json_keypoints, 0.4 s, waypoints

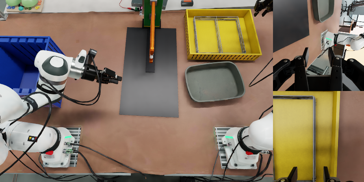R 727 -696 228, -2 0 -100, -3 -100 0, 45. L 271 149 294, -8 -87 -49, -3 -49 87, 45. Camera -48 32 1041, 33 3 -94, 0 -100 -3
{"right": {"points": [729.6, -696.5, 348.0, 727.8, -663.8, 228.0, 725.6, -729.1, 228.0]}, "left": {"points": [281.2, 253.2, 353.3, 270.3, 133.3, 322.4, 272.2, 165.1, 266.2]}}

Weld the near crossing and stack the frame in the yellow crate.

{"right": {"points": [728.3, -695.4, 348.9, 726.6, -662.0, 229.1, 724.6, -727.2, 228.8]}, "left": {"points": [281.1, 253.1, 353.3, 270.2, 133.3, 322.4, 272.1, 165.0, 266.1]}}
